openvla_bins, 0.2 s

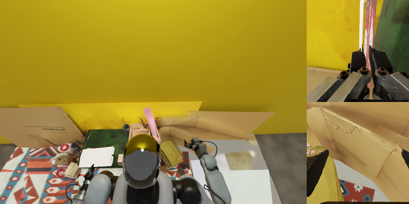R 308 314 1215, -18 -28 94, 98 -17 13, 92. L -481 504 1159, 12 -76 64, 18 65 74, 7. Camera 1322, 0 -62 -79

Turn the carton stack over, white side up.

128 128 128 128 128 128 255 129 146 139 133 115 138 0
